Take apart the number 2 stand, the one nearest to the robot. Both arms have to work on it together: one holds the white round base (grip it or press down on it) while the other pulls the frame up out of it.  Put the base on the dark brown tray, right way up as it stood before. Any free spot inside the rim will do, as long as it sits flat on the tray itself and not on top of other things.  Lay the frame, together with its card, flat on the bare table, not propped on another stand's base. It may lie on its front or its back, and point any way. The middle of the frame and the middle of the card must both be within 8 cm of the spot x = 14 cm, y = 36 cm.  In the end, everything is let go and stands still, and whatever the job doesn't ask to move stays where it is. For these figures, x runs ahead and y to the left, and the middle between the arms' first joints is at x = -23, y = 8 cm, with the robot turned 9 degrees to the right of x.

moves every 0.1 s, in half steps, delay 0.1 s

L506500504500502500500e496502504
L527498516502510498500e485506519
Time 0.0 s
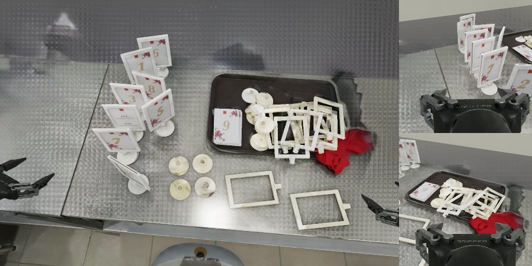C564 R617672295471558576593498537102e604637151 L387674309537556574591495459102e381641170

L560494534506520496500e470512538
L587490547508530496500e457516557
L611486551510538497500e449518575
L631480550512544497500e444514594
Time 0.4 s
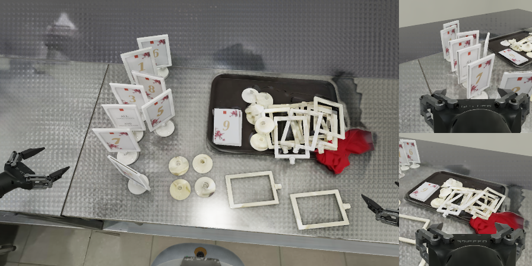C564 R617672295471558576593498537102e604637151 L404673318553551568581495441102e373643181

L649476543512552499500e441506610
L658474530512558503500e440494628
L659474516510560507500e445478638
L652480498509560513500e453460643
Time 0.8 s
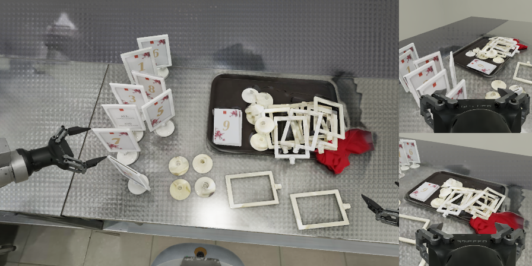C564 R617672295471558576593498537102e604637151 L436667325575547546551502414102e362641206

L639488481511562519500e465440642
L618498469509562523500e477418638
L592508460508558530500e490398631
L561516458506552536500e505382614
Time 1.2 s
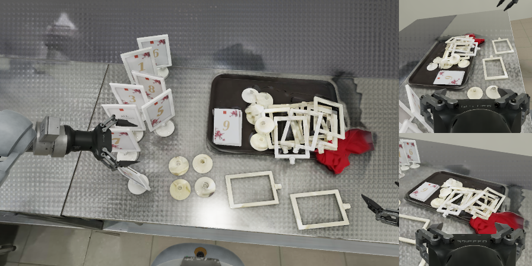C564 R617672295471558576593498537102e604637151 L462666320580559514507514401102e357625233

L534522460507548540500e518374597
L502526466507542544500e531360574
L472524474505534546500e541358552
L451520483505526546500e550364531
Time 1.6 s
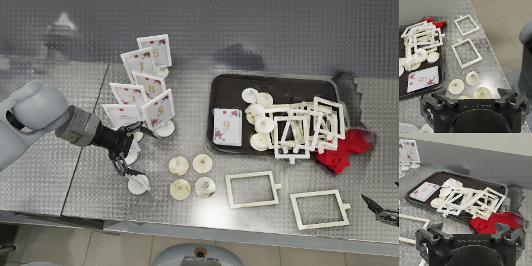C564 R617672295471558576593498537102e604637151 L465670312559580493471514405102e362598250

L435512492505520544500e555372513
L428504497505516542500e556384498
L426496501504510538500e555400488
L430490502504506532500e551416483
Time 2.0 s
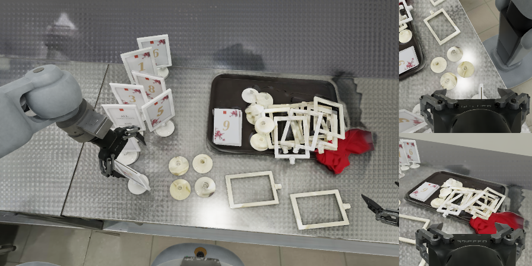C564 R617672295471558576593498537102e604637151 L451671311532594490456506410102e373575252

L438488504504504526500e543436481
L452488503503502520500e533454484
L472492502501500512500e519474489
L488496503e508490496
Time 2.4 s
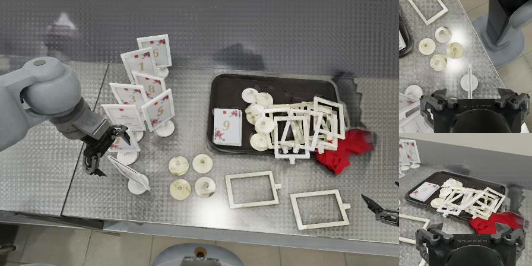C564 R617672295471558576593498537102e604637151 L442669311518598491454501411102e380564250

L496498502
hold
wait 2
R498500504e504498502
R491500515500496498500e515496509
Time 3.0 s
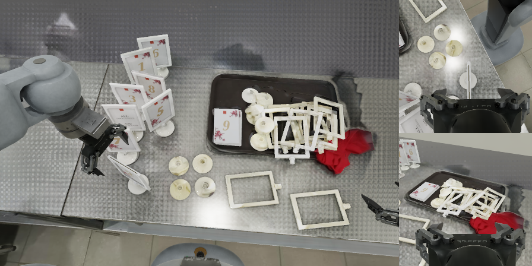C564 R617672295471558576593498537102e606637152 L442668312517598491454500411102e381563249

R480502531502490498500e529492520
R467504546504486496500e542486533
R456506559502484496500e553482545
R440508568502480496500e564478558
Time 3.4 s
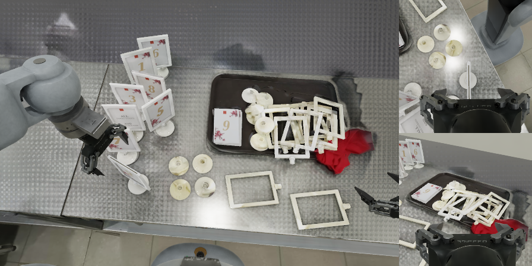C564 R612672304467557575590495544102e613635158 L441668312517598491454500411102e381563249

R425510577504474496500e571474572
R411516580504472498500e572472586
R397518583504472498500e572470600
R379522580504470498500e569470612
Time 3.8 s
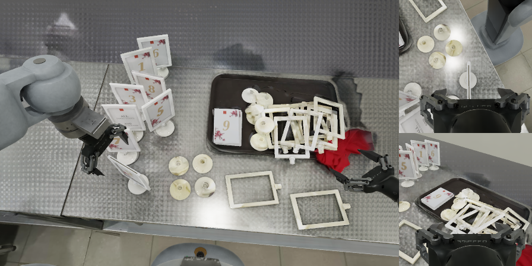C564 R594674321455556570580490559102e627629175 L441668312517598491454500411102e381563249

R362528573504468498500e562470626
R352534563504468500500e555468637
R341538552502468502500e543470648
R332542539500468502500e530472656
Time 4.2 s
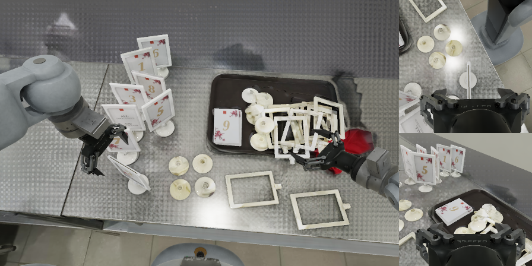C564 R564679334441553560565487575102e637623202 L441668312517598491454500411102e381563249

R325546523498468504500e514478663
R322548507498468504500e498478664
R325552491498470504500e482480663
R328552479496472504500e468486660
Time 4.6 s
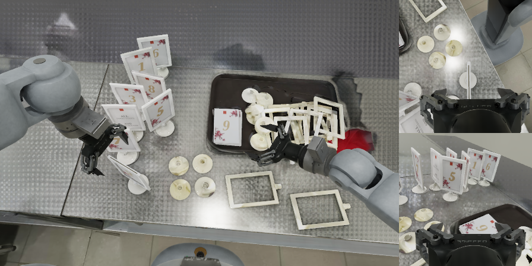C564 R528688337427550547548489587102e638619234 L441668312517598491454500411102e381563249

R337558462494474502500e454490653
R345554450494476502500e443494644
R356554439494476502500e432498633
R368552434494478502500e425500621
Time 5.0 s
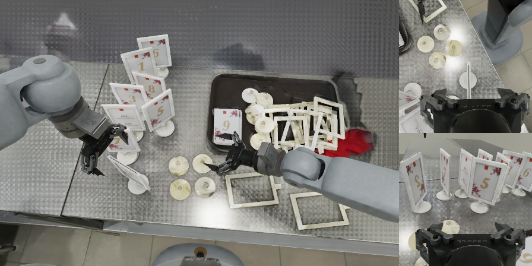C564 R496698328419550532533493594102e628617263 L441668312517598491454500411102e381563249

R383552431492482502500e421502607
R397548430494484500500e422504593
R414544431494484500500e425506579
R426536437494486500500e430506565
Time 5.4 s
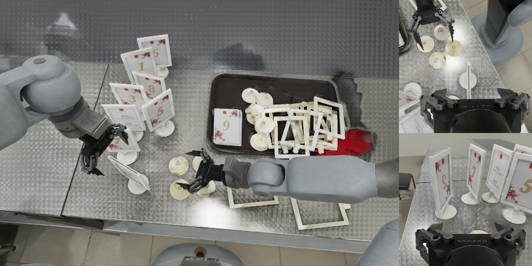C564 R474707314415549520521497598102e613618283 L441668312517598491454500411102e381563249

R443532448496490498500e437506552
R455524455498492500500e448506539
R468518466498494500500e462504526
R483514479e477504515
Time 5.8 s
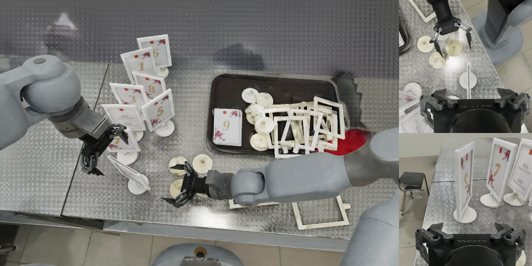C564 R464712305415550514516499599102e603618291 L441668312517598491454500411102e381563249

R494506494e490502507
hold
hold
hold
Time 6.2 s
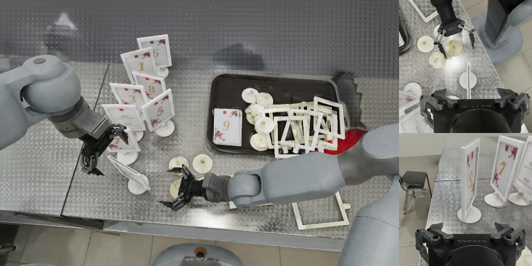C564 R463712304415550514515499599102e599619293 L441668312517598491454500411102e381563250

hold
R478516505 L502514500500500500484
R459530513 L502526500500500500484
R445536515500500500493 L502536498500502500460
R443538520500500500493e424518537 L504538498500502500469
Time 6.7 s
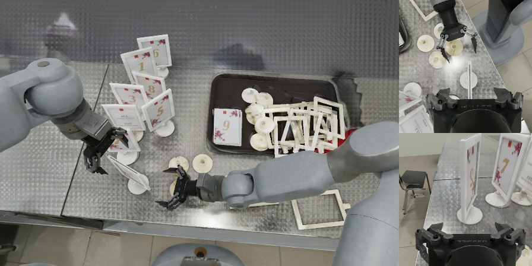C564 R457717306415550514515499599101e593623297 L442672313517598492454501411078e381564251

R443538518500500500495e422514535 L506538496498502498480e507498516
R463530512 L504526496498500498495e507496512
R471526512502500500493 L502520496500500500471
R471524512500500500493 L504520496500502500471
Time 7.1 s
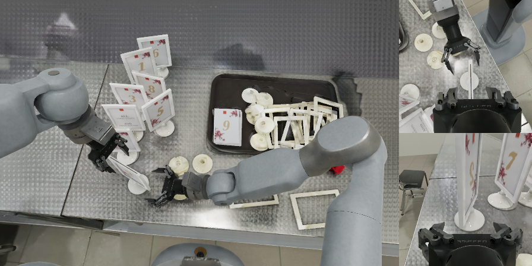C564 R448724309415550514515499599095e582626302 L442678313518598492453501412050e382564254

R472520508500500500495e463512510 L502522494498502500480
R476516507e469506510 L502518498500500500495
R482514505 L502514498
R486512505 L502510496
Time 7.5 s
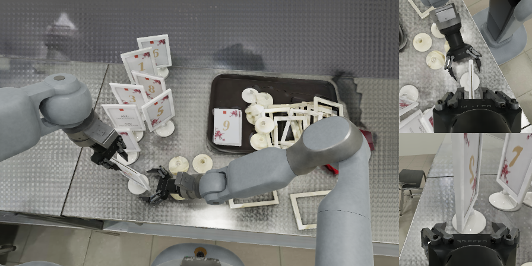C564 R443727310415550514515499599091e576629303 L443681312518598492453501412030e382564255

R488510503 L502510496
R490506503 L500508498
R490504505 L500508498
R490504505 L502508498
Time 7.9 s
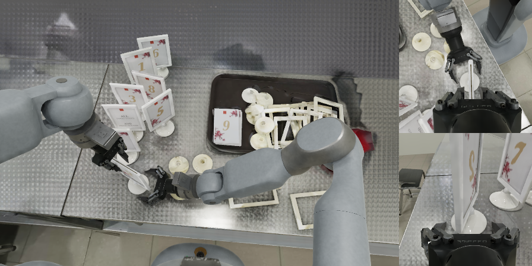C564 R441729311415550514515499599091e574631304 L443682312518598492453501412030e382565256

R490504503 L502508498
R492504501 L502506498
R494502500 L502504498
hold
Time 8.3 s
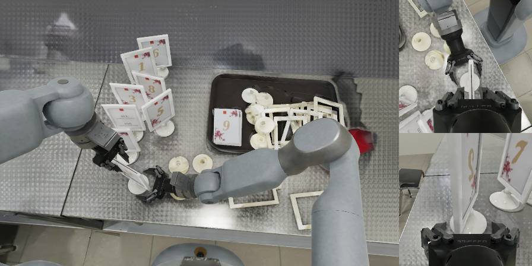C564 R440730311415550514515499599091e573632304 L443683312518598492453501412030e382565256

hold
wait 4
R500504500500500500495 L500500500500502500494
R500508500500500500495 L500500500500502500494
R502506500500500500460 L500500500500500500471
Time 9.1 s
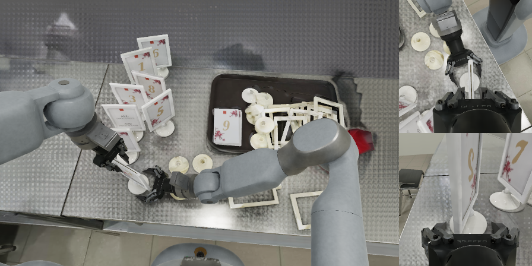C564 R439730311414550514515499599088e573632304 L443684312518598492453501412025e382565257

R504506500500500500460 L500500500500500500474
R506508500500500498460 L500498500500500500485
R506508500500500498460 L500498500500500500491
R506508500500500498460 L500500500500500500491
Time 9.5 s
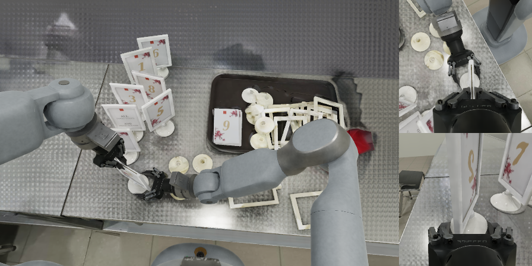C564 R439729311414549513515499599074e573632304 L443684312518598492453501412009e382565257

R506508500500500498460 L500500500500500500491
R506508500
R506508502
R506508500
R506508500
R506508500
R506508500
R506508500
R506508500
R504508500
R504508500
R506506500
R506506500
R504508500
R504508500 L500492500
R506506500 L500486500
R506506500 L500476502
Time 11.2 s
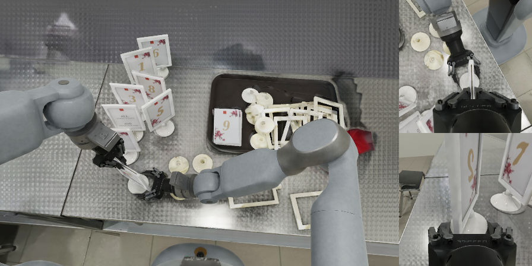C564 R439729311414549513515499599074e573632304 L443682312518598491453501412009e382565256

R504508500 L502470502
R504508500 L502464504
R506506500 L500458504
R506506500 L500472506
